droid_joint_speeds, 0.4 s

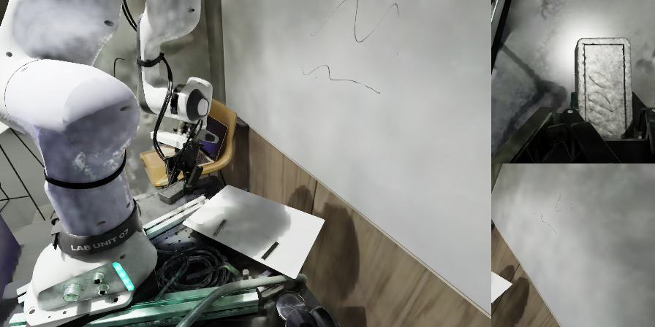R joints 32 27 18 -144 0 145 20, 183 292 19, -37 -21 -90, -50 86 0, 50. Camera 76 -414 499, 39 78 -49, 90 -44 0

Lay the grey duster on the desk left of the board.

[-0.01, -0.02, 0.01, -0.03, 0.00, 0.01, 0.00, 0.05]
